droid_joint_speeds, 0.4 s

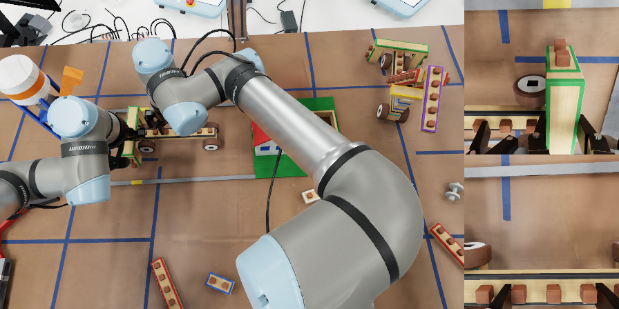R joints 122 -40 58 -111 -87 31, 610 179 69, 0 6 -100, 2 -100 -6, 77. L joints -84 -104 -122 -23 92 185, 578 306 100, 35 7 -94, -3 100 6, 31. Camera 192 -19 828, 41 5 -91, 0 -100 -5

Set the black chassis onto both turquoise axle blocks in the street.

[0.00, 0.00, 0.00, 0.00, 0.00, 0.00, 0.58, 0.00, -0.02, -0.01, 0.02, 0.00, 0.00, 1.00]
